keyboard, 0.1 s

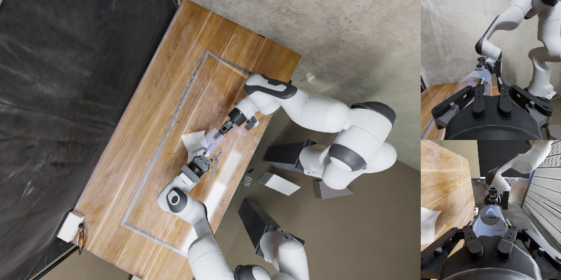R 20 1116 72, -72 0 -70, -1 -100 0, 67. L 19 1109 23, 69 1 72, 72 0 -69, 30. Camera 1392, 0 100 6, 100 0 0

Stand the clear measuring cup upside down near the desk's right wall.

R> x40 L> x1
